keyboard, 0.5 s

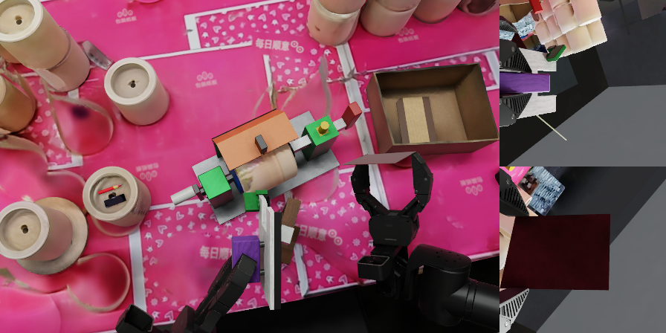R 262 745 217, -12 -36 93, 81 -58 -12, 89. L -8 656 14, 56 -27 78, 13 -91 -40, 24. Camera 1021, 0 97 25, 100 0 0

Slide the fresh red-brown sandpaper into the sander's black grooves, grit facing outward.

R> a55 r69 w19 i12 q12 l7 x11 L> x24
